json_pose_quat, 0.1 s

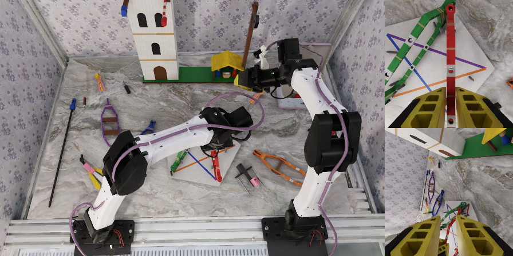R 435 -147 201, 25 81 -53, 23 -58 -78, 18. L 267 -57 102, 34 2 -94, 13 -99 3, 10. Camera -152 2 953, 49 1 -87, -1 -100 -2
{"right": {"position": [0.435, -0.147, 0.201], "rotation": [0.455, -0.874, -0.044, -0.165], "gripper": 0.018}, "left": {"position": [0.267, -0.057, 0.102], "rotation": [0.002, 0.982, 0.066, 0.174], "gripper": 0.010}}

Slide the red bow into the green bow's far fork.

{"right": {"rotation": [0.454, -0.874, -0.044, -0.166]}, "left": {"position": [0.262, -0.058, 0.107], "rotation": [-0.001, 0.983, 0.062, 0.172], "gripper": 0.000}}
